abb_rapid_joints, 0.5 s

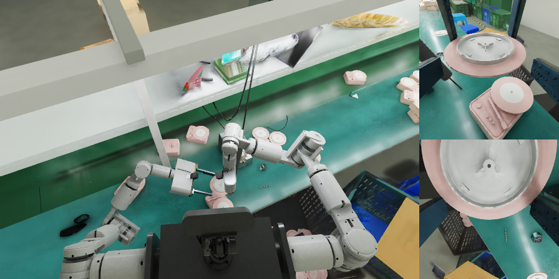R joints -7 97 19 -71 75 109 -11, 352 -89 192, 0 -5 -100, 100 -7 0, 86. L joints -114 -89 127 -97 -74 73 54, 362 -4 186, -18 -92 -34, -98 19 0, 93. Camera -103 21 1254, 56 -3 -83, -7 -100 -1
T_ROB_R: MoveAbsJ [-7.4,97.4,19.0,-71.1,75.4,108.9,-10.8], vmax, fine, tool0;
T_ROB_R: g_MoveTo 85.8;
T_ROB_L: MoveAbsJ [-113.6,-89.1,127.4,-97.4,-74.1,72.6,54.2], vmax, fine, tool0;
T_ROB_L: g_MoveTo 93.1;

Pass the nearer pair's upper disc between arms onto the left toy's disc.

T_ROB_R: g_MoveTo 80.0;
T_ROB_L: MoveAbsJ [-113.1,-89.3,128.2,-98.7,-72.3,71.6,53.0], vmax, fine, tool0;
T_ROB_L: g_MoveTo 94.0;
